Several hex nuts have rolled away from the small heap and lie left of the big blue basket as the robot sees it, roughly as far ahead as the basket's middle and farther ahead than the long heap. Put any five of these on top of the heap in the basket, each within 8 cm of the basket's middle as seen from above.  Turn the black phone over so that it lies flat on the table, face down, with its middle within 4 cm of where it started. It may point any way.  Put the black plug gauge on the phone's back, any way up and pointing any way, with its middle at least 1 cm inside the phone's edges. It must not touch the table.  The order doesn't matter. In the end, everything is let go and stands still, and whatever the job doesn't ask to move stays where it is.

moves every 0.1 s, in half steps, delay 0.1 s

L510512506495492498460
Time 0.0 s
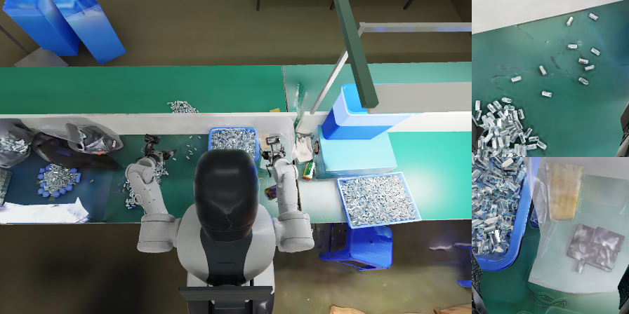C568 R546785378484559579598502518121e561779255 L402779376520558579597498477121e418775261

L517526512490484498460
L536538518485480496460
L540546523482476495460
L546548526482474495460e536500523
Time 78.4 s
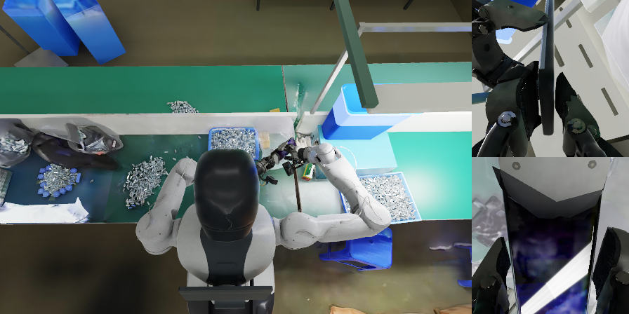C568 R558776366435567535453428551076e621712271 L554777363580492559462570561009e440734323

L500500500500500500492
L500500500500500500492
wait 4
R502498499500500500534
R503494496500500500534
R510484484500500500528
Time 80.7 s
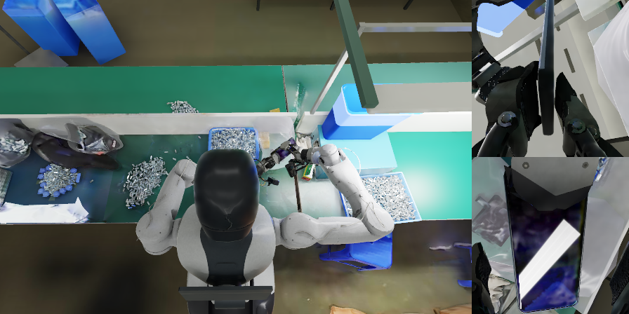C568 R560772363434567535454428551108e622711266 L555777362581492559476586545009e438737322

L496500502419508440492
L497500504414508438492
L498498501414508435492
L498496501414508433492e477568444
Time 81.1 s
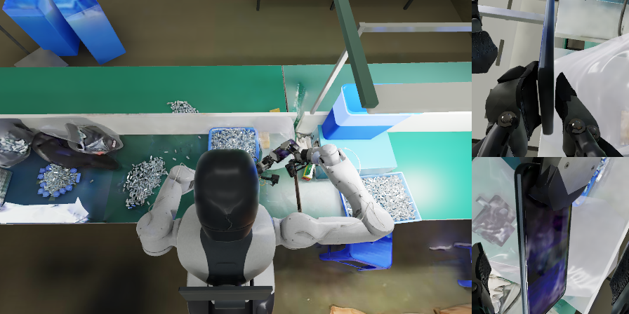C568 R560772363434567535454428551108e622711266 L555777362581492558520597486009e433747317

L497500504414508435492e481570436
L493498508412506434492
L494496505412506434492
L495494503414506433492
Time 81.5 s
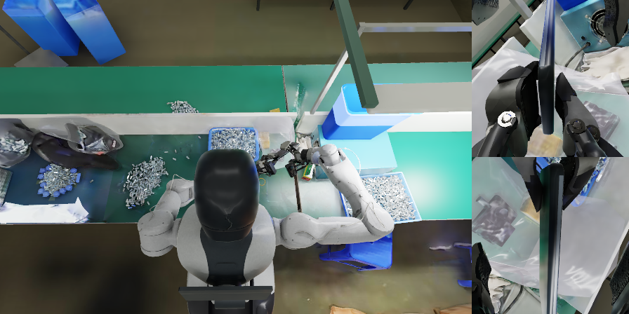C568 R560772363434567535454428551108e622711266 L556777361581492558554549432009e430759305

L496494502415506433492
L497492504416506434492
L497492504423506440492
L497492504430504443492e525528438
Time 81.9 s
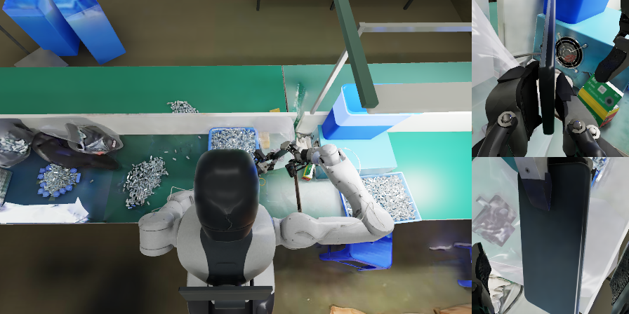C568 R560772363434567535454428551108e622711266 L555776361581491559555472421009e432767293

L499494503442504455492e527522446
L497496504454502465492
L498494505478500482492
L501492502496500493492
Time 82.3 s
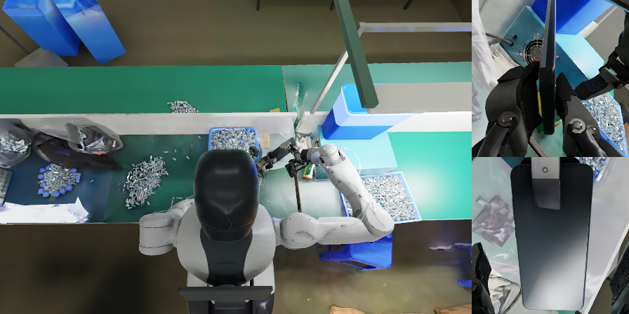C568 R560772363434567535454428551108e622711266 L554776362580491560539431439009e435771285

L500492500
L500492500
L500492500
L501492502
L501492502
L500492500
L502490499
L502490499
L500490500
L500490500
L500492500
L500492500
L500492500
R497508508501500497500 L501492502
R494514514 L501492502
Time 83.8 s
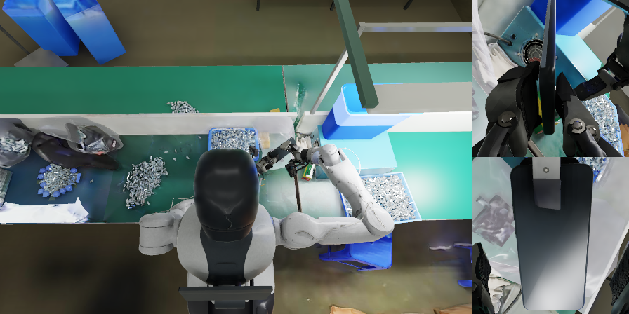C568 R560773363434567535454428551108e622712267 L554776362580491560537430439009e436771284

R492516515 L500492500
R494514514 L502492499
R495512512502500499500 L502492499
R495508509 L502492499
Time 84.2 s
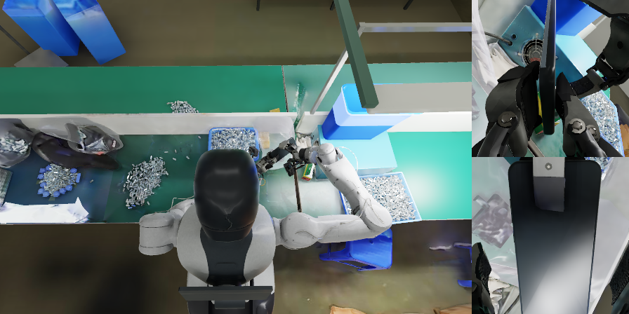C568 R559776365435567535453428551108e621712270 L554776362580491560538430439009e436771284

R495508509 L502492499
R495508512 L502492499
R495508509 L502494499
R498504505 L500496500
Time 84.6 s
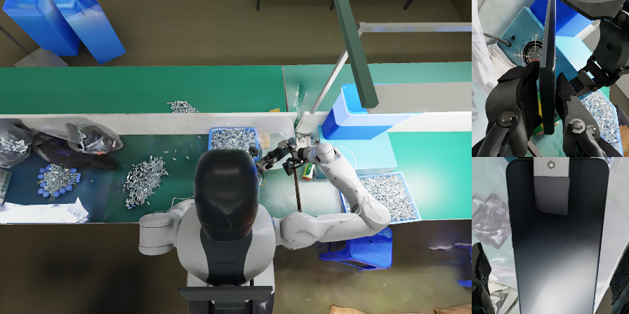C568 R558777367435568535453428551108e621712272 L554776362580490560537430439009e436771284

hold
hold
hold
hold
R498498501500502500460
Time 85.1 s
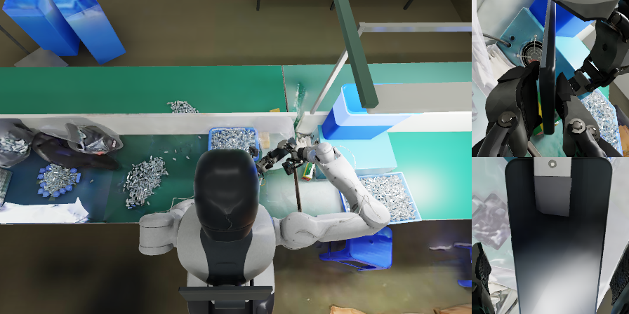C568 R558778367435567535453428551108e621712272 L554775362580490560537430439009e436771284

R498498501499500498460
R499500498500500500460
R499502498500500500460
R499502498500500500460
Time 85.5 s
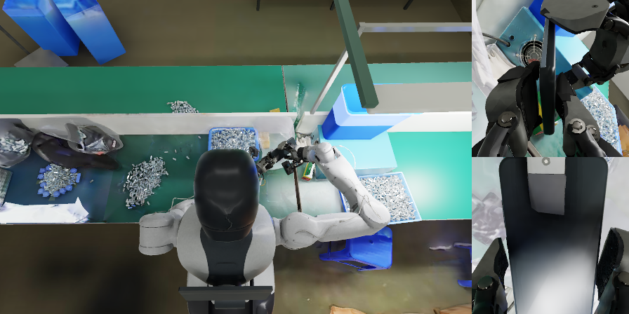C568 R558777368436567536453428551080e621712272 L554775362580490560537430439009e436771284

R499502498499500498460
hold
hold
hold
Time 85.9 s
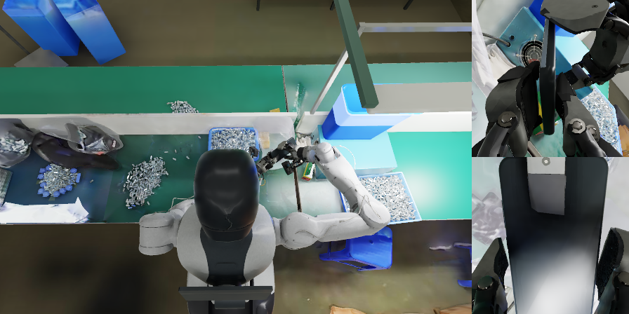C568 R558777368436568536453428551080e621712272 L554775362580490560537430439009e436771284

hold
L501498502500498500526
L501498502500498500526
L501502497499500503520
R498496501 L502512495
R498496501 L502514495
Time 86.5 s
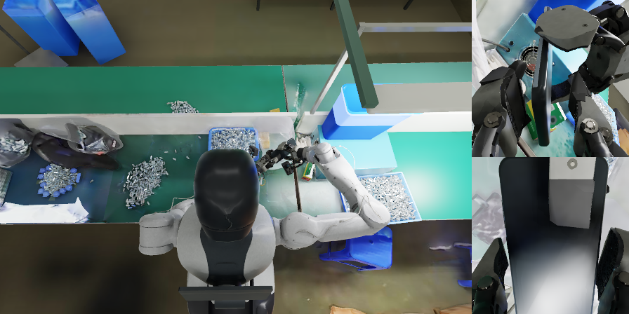C568 R558778367437569536452429552080e621712272 L554773363579489561537430439034e436771284

R499496503 L502516495
R501496502 L502516495
R501496502 L481518480
R501496502 L461520466
R501496502 L445524460496504506500
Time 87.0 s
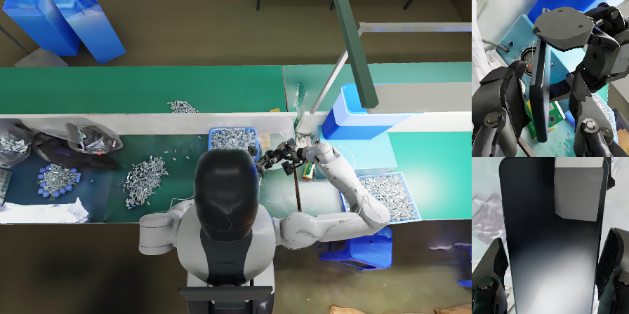C568 R558778367436569535452429552080e621712272 L551773361579488561537430439034e433771283

R501496502 L439522463496506506500
R499496503 L444518472496504506500
R498506492496504500490 L445514496494510514500
R500516482491508500490 L440508514493516521500
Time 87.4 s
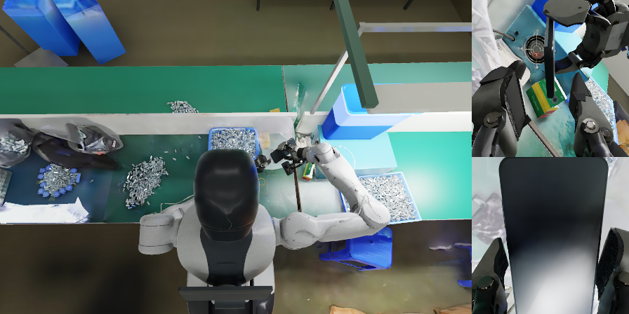C568 R558778367437569536453429552080e621712272 L540774356581492558537430438034e420772279

R500520478490508498490 L438500528497512521500e445484516
R501530470485512496490 L440500527495512521500e452482515
R499536462481516498490 L438500528493514521500
R498538461481514498490 L436500534495514522500
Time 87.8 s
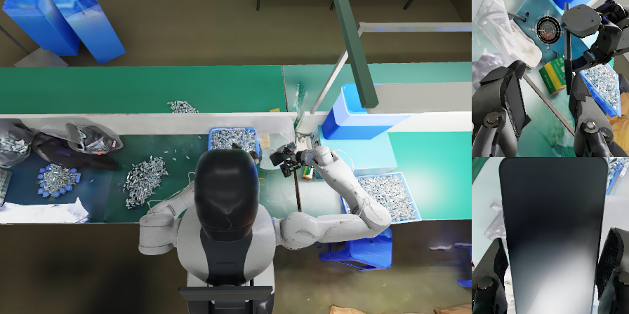C568 R558782363440572535457434562080e621712270 L528773360587507549540433437034e409768283

R499536462480514496490 L438500533496514520500
R498534465480514496490 L436502534495514521500
R498534465483514497490 L434504537495512521500
R500524478488508499490 L457506526497506513500e485484514
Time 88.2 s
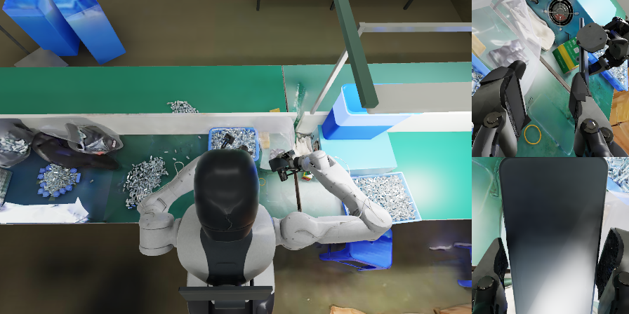C568 R557789356445578531463444574080e622712268 L516771367590520538542437434034e400762289

R501526475486510498490 L458512528496506515500e489484514
R500532469482516495490 L447514528492512520500
R497534463480514496490 L438506542495510521500
R497540459479514497490 L438508542495514522500
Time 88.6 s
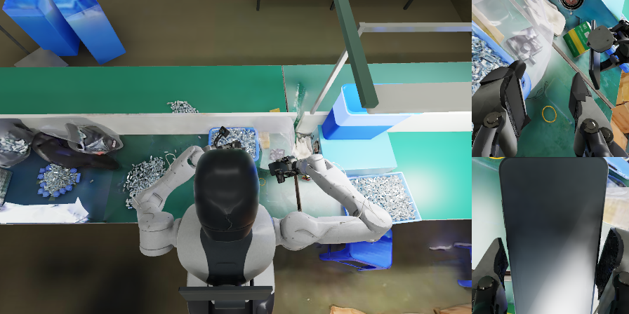C568 R558794351450582528470453583080e622713267 L507771373590530531543440433034e397757295

R500550455478518495490 L439510539493518526500
R496542460483512497490 L449508536495510521500
R497542462483512497490 L450506534495510521500
R498548461479516497490 L441514534492514524500
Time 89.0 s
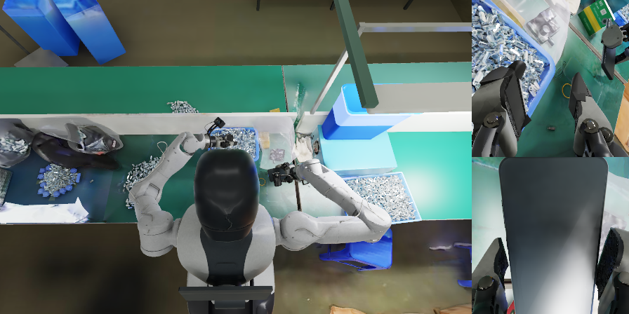C568 R558803344454586522479466591080e622713267 L497771380587544520544445429034e395749303

R496546460480512496490 L445508538495512521500
R498544465482512495490 L449510536492512520500
R497546463480516496490 L444514536491514522500e528464544
R498544465481514498490 L444510541493512521500e529462541
